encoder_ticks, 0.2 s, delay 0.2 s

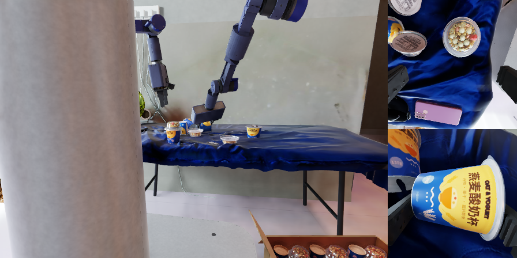R joints -19 104 85 -24 -21 3 -5, 642 -63 40, 70 24 -67, 45 -88 17, 62. L joints 15 103 -41 -69 -18 89 31, 422 76 165, 5 -14 -99, -99 -15 -3, 81. Camera -411 -202 217, 97 18 -18, 18 -98 0
1829,3229,3019,1776,1809,2087,1988,62,2213,3215,1582,1268,1848,3061,2399,81

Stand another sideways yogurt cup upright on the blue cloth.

1829,3229,3022,1776,1807,2086,1988,55,2213,3215,1582,1268,1848,3061,2399,82
